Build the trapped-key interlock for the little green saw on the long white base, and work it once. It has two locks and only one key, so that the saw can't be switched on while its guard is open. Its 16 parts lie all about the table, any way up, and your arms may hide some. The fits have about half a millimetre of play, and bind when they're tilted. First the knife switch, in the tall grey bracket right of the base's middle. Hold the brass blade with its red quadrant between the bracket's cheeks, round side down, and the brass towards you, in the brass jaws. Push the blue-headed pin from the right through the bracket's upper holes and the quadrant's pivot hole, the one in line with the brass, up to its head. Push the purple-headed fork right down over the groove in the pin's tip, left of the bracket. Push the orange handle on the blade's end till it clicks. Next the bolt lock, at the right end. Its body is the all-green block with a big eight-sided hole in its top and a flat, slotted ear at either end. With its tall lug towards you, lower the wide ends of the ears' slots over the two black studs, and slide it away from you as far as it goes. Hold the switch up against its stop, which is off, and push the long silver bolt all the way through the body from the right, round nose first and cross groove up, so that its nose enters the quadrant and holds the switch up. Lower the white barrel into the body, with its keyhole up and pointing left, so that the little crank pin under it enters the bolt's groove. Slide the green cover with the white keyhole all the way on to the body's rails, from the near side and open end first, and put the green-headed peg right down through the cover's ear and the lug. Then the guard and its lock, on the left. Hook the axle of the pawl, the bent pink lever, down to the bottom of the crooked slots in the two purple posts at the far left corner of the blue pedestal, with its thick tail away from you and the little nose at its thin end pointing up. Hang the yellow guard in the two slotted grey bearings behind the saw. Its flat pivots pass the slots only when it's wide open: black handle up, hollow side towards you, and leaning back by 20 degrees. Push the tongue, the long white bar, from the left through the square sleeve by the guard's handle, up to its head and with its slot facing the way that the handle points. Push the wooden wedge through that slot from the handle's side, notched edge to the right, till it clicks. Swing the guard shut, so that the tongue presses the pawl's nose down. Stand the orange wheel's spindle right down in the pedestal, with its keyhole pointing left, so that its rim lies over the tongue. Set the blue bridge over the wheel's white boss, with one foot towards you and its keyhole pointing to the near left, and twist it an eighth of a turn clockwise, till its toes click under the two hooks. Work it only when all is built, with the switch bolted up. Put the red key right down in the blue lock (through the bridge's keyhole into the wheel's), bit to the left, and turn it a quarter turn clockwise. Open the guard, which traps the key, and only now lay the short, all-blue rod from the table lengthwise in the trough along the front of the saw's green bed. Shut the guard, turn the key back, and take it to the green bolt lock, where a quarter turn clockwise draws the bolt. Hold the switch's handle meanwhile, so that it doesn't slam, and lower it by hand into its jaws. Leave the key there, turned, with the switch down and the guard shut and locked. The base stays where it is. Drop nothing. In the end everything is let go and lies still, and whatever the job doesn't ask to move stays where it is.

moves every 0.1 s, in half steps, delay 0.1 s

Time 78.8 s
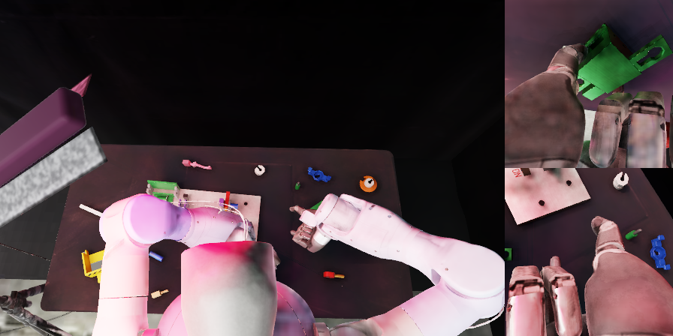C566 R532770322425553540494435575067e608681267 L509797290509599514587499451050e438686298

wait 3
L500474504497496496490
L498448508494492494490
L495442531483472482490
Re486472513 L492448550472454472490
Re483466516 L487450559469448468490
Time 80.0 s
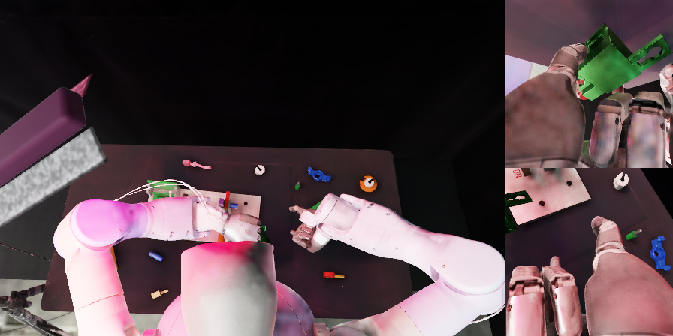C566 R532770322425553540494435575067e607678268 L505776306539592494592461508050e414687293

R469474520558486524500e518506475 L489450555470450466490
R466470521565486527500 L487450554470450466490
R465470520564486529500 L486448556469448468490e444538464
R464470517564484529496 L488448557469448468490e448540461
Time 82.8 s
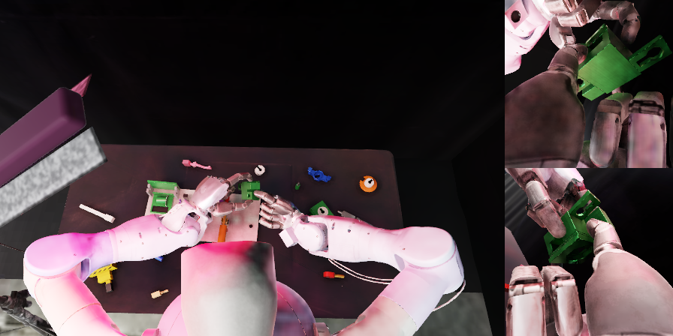C566 R502749336412457519535412467054e599699280 L498747339586548519499464593050e391703277

R504502502500502500460
R502502501500500500460
R500502500500500500460
R500502500500500500460
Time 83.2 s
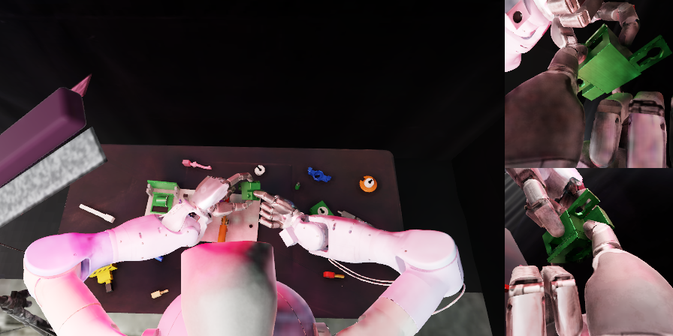C566 R502749336412457520535413467047e600701279 L498747338586548519500463593050e392703277

R500502500501500498460
hold
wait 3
L500500500500500500514
L500500500500500500506
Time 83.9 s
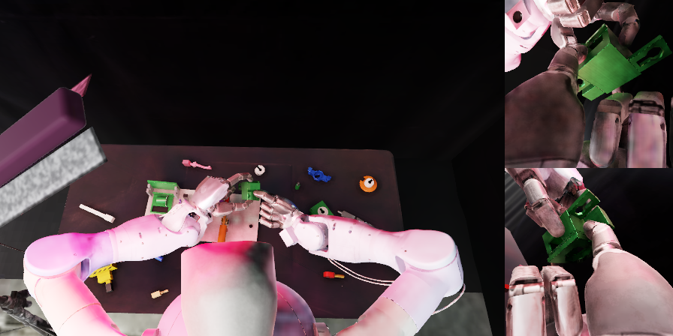C566 R502749336412457519535413466047e600701279 L498747338586548519500463593050e391703277

L500500500500500500506
hold
hold
hold
L500502500500500500512
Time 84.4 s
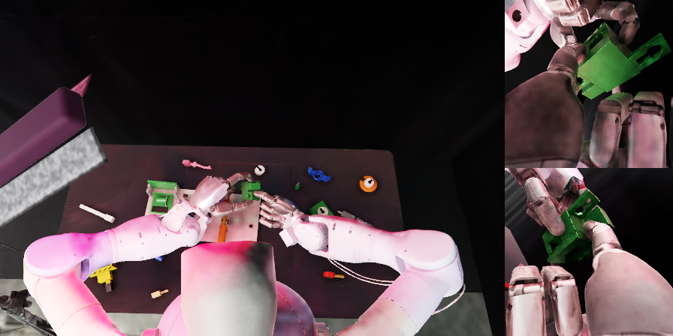C566 R502749336412458520534412466047e600701279 L498747339586548519499464593052e391703277

L500502500500500500512
L501504498500500500506
L500504500e496520491
L482494495e481514476
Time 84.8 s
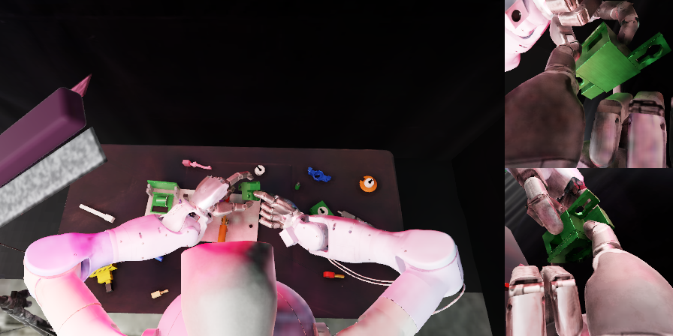C566 R502750336411458520534412466047e600701279 L498747339586547519499463593062e391703277

L463486492
L459480492
L459478492
L475488496
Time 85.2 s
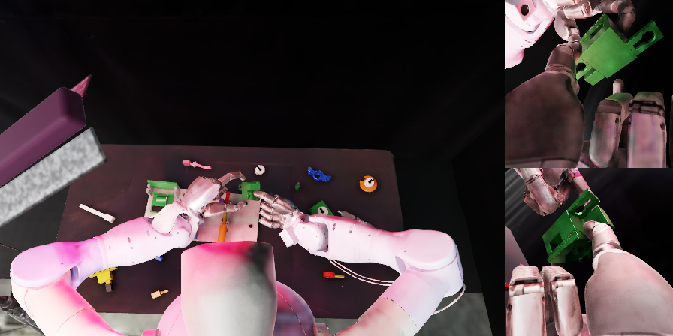C566 R502749336411458519534412466047e600701279 L492744337586547519499463593062e386703272

L494498499
hold
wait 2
R508526463504490475490 L476498508492496503500
R516552427508478450490 L452494513484492505500
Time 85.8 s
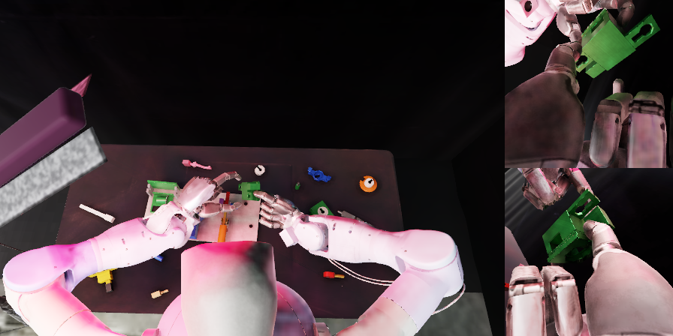C566 R502751334410461518532411466047e600700278 L489743337586548519499465593062e384702269

R526560430517476441490 L456496511480492508500
R530558443525476441490 L469500504477492508500
R531554462533478443490 L489510490471494512500
R529550479537478447490 L506518480467496514500
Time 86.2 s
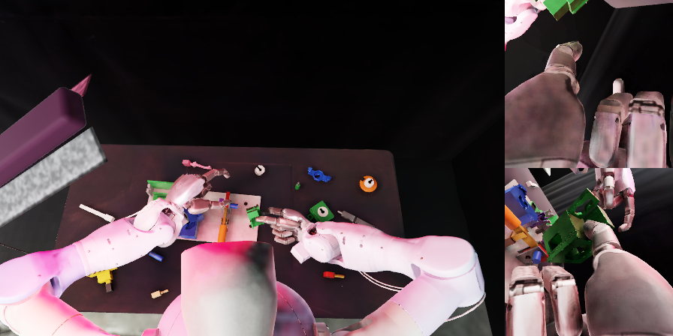C566 R507763321400502497500411455047e605693274 L481743338581556515495480598062e380698265

R526546493539478448490 L512530477472496519500
R523542503540476449490 L514542478476496524500
R519540515542474450490e479478523 L514548478480496525505
R516538522541472452490e470478532 L514550478482496526505
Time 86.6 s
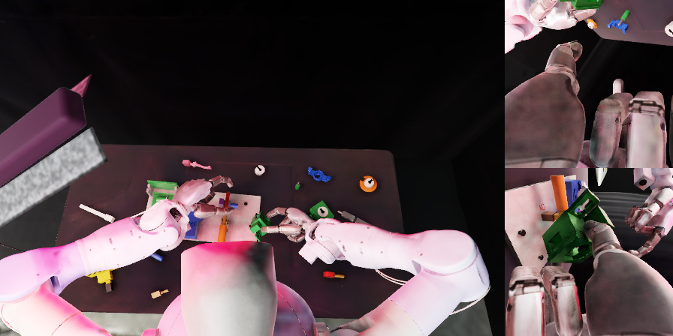C566 R512773319410542486479433429047e602686277 L484751333571570506493499600063e381695267

R506536531541472452490 L513552480484496526500
R498534538542472450490 L513554480486494527500
R483532541541472452490 L516552479487494525500
R470530543541472452490 L518550478489496521500
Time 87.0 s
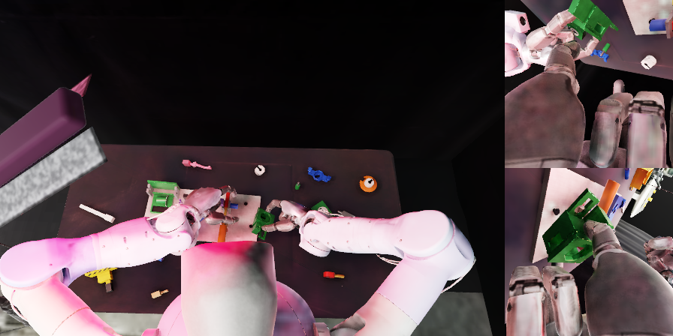C566 R513781326436576488478467408047e590681287 L486762329556583499488509599066e387694274

R442532537541476452490 L521550477488496519500
R417532529541478452490 L524550476489496517500e599400582
R447518510521488473490 L515522492497498510500e569432550
R486504501506496494490 L505504498
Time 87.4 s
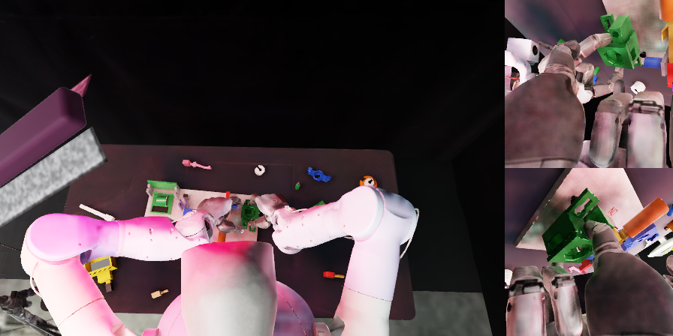C566 R501788332465594504488500401047e564677298 L490772324545589494483515597066e399685285

R503500504
hold
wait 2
R501512503
R502524505502502501490
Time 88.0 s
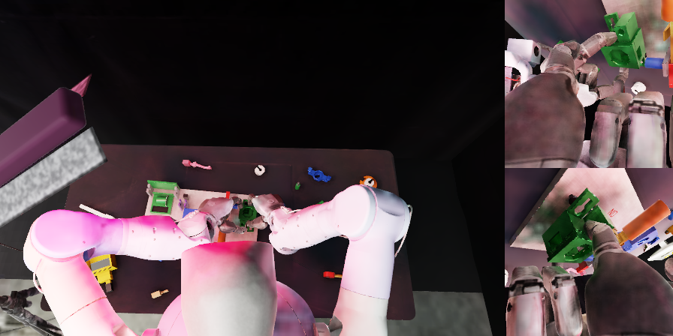C566 R500788333467594505489501401047e561677299 L490772324545589494483515597066e402683287

R502516501
hold
hold
hold
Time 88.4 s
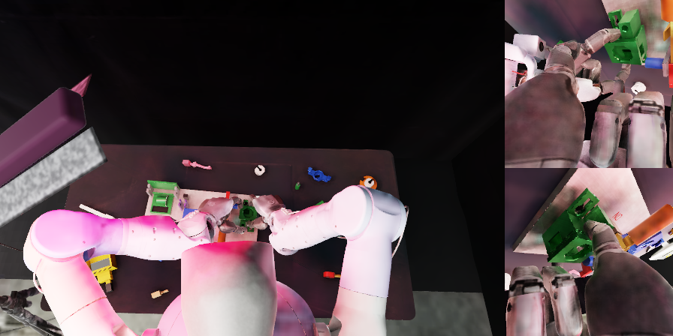C566 R501791333466594506488502401047e561679300 L490772324545589494483515597066e402683287

hold
R498502499
R498504499
R500506500
R500508500
R500508500
R500500500
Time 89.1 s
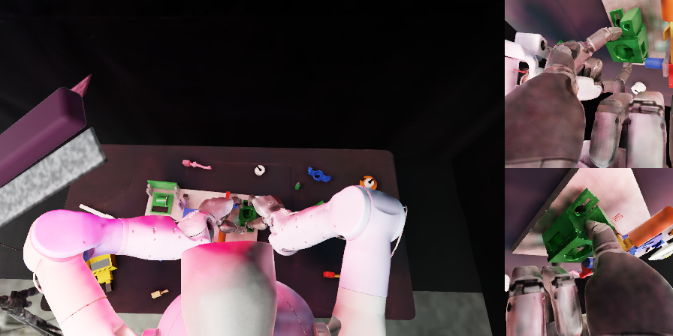C566 R500792333466594506489502401047e561680300 L490772324545589494483515597066e402683287

R500500500
hold
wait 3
R503498499501500503490
R505492498502500505490
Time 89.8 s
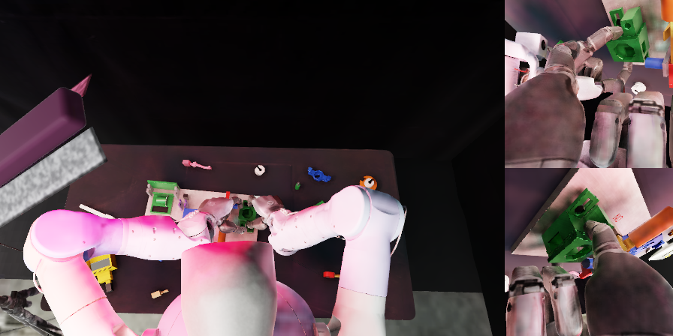C566 R500792333466594506488502401047e561680300 L490772324545589494483515597066e402683287

R503494499
hold
hold
hold
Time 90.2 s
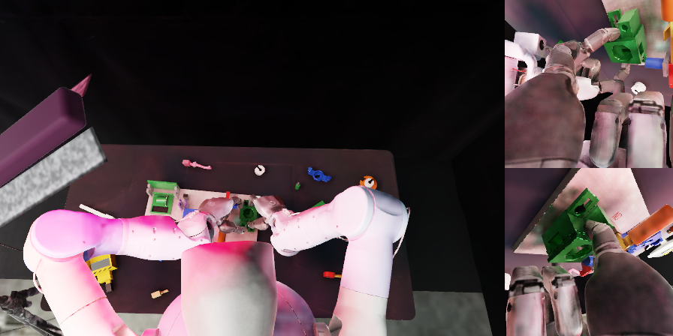C566 R501791333464593506488502401047e562680300 L490772324545589494483515597066e402683287

hold
R496496500
R498498499
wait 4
R500502500
R500504500
R502506501
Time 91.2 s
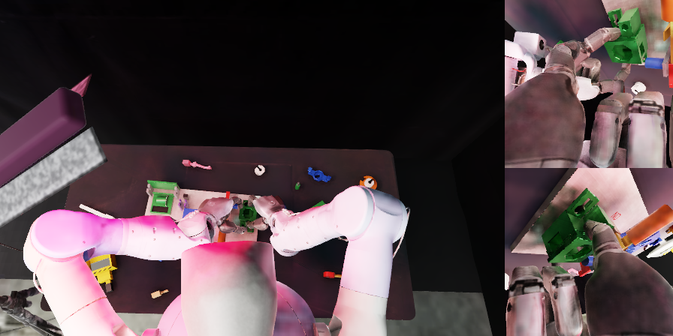C566 R501791333464593506488502401047e562680300 L490772324545589494483515597066e402683287

R500506500
R500506500
R500508500
R500508500e512514499
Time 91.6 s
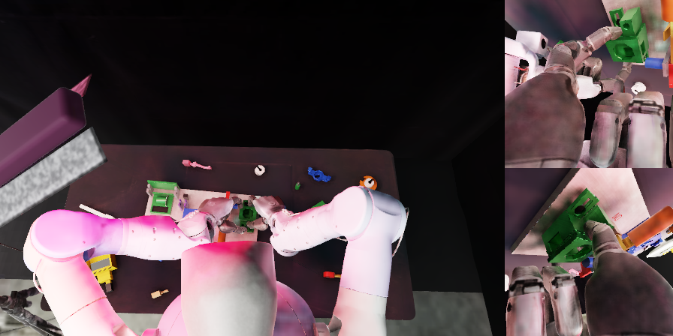C566 R500792333464593507489503401047e562681300 L490772324545589494483515597066e402683287

R503508499e512514499
R503508499
R502504501
R500502500
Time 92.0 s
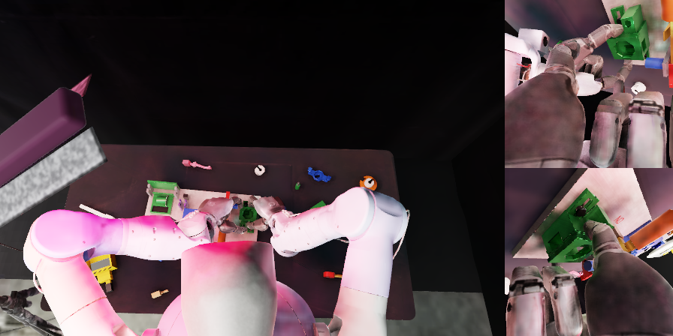C566 R501793333464593507489503401047e563683300 L490772324545589494483515597066e402683287

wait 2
R501502503
R500502504
R502502505
R502502505
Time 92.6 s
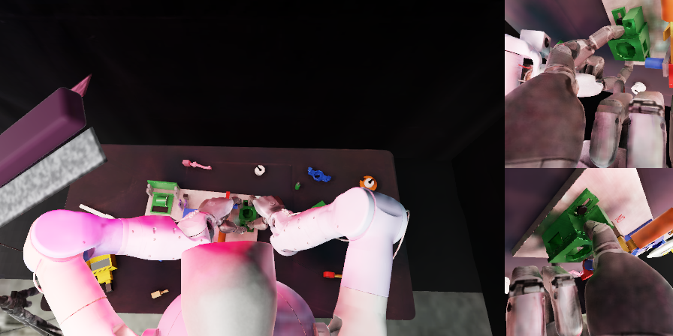C566 R500793334464593507489503401047e563683300 L490772324545589494483515597066e402683287

R503500506
R503500508
R503500508
R502502505
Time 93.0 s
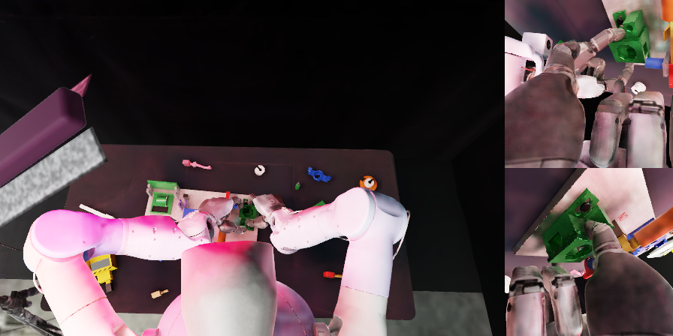C566 R501793335464593507489503401047e564684300 L490772324545589494483515597066e402683287

R503502506e512508499
R503500506e513508498
R503500506
R501502507
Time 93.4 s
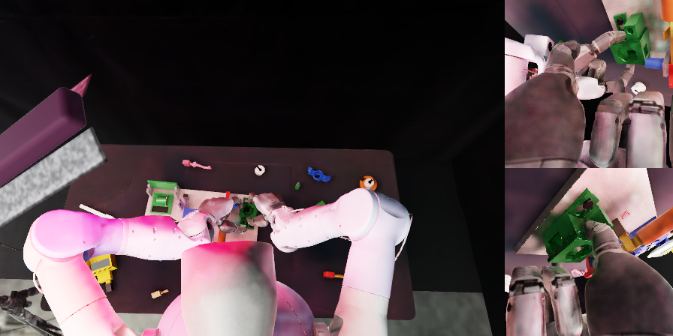C566 R501793336464593506489502401047e565684300 L490772324545589494483515597066e402683287

R502502505
R500500500
R500500500
hold
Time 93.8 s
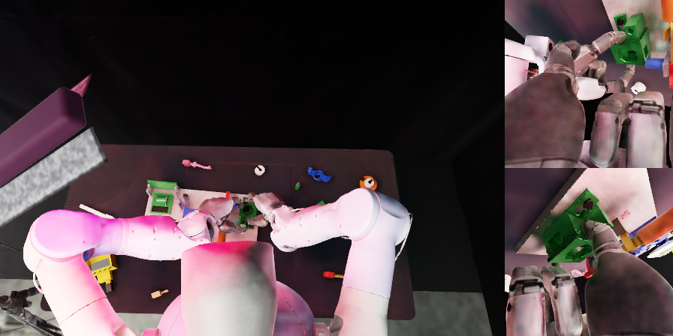C566 R501793336464593506489502401047e565684300 L490772324545589494483515597066e402683287

hold
hold
hold
R500500500500498500514
R500500500500498500505
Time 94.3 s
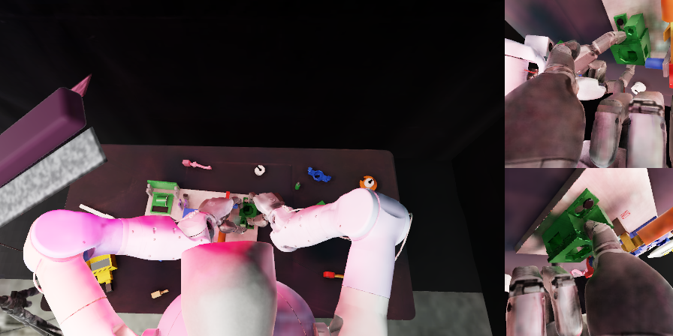C566 R501793336464593506489502401047e565684300 L490772324545589494483515597066e402683287

R500500500500500500505
hold
hold
hold
R503500499500500500512
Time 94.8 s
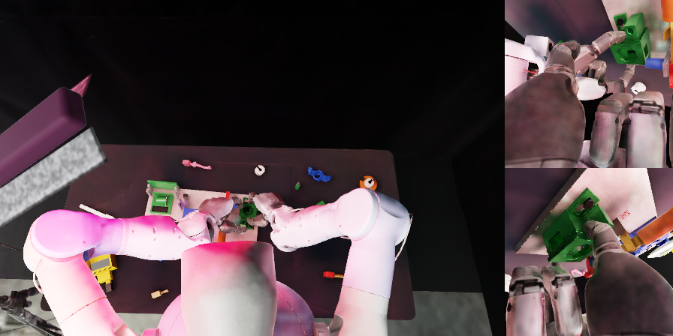C566 R501793336464593506489503401049e565684300 L490772324545589494483515597066e402683287

R503502499500500500512
R503502499500500500507
hold
hold
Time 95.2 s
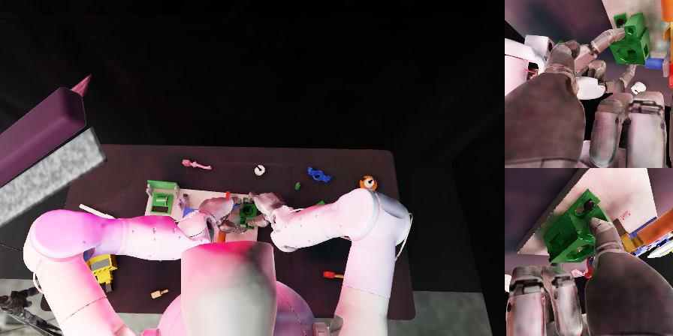C566 R501794336464593506489502401059e565684300 L490772324545589494483515597066e402683287

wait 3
R502500501
R502500505
R501500507
R501500507
R503500504
hold
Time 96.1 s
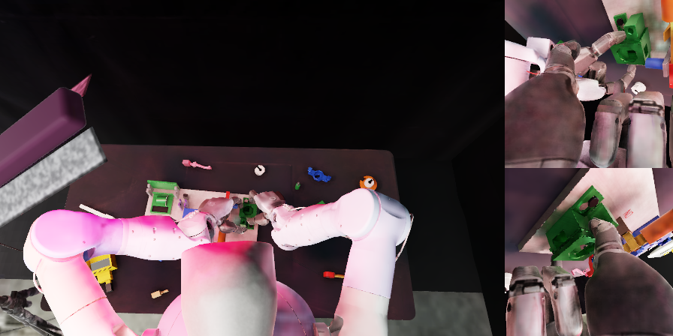C566 R501793337464593506489503401059e565685300 L490772324545589494483515597066e402683287

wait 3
R501502503
R499500506
R500500504
R502500505
